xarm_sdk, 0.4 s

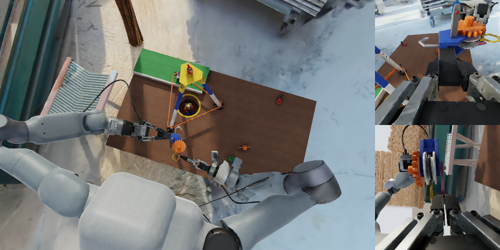R 243 -21 388, 11 99 -3, 15 -4 -99, 3. L 307 70 408, 18 -93 -31, -98 -14 -14, 24. Camera 115 -83 1541, 23 7 -97, 30 -95 0
right.set_servo_cartesian([242.6, -20.7, 387.5, -91.7, -8.7, -5.9])
right.set_gripper_position(27)
left.set_servo_cartesian([307.2, 70.4, 408.2, -156.2, -70.1, -104.2])
left.set_gripper_position(201)

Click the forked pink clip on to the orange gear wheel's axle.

right.set_servo_cartesian([242.7, -20.6, 386.5, -91.8, -8.2, -5.9])
right.set_gripper_position(136)
left.set_servo_cartesian([308.8, 71.7, 408.0, -155.9, -70.1, -104.4])
left.set_gripper_position(0)
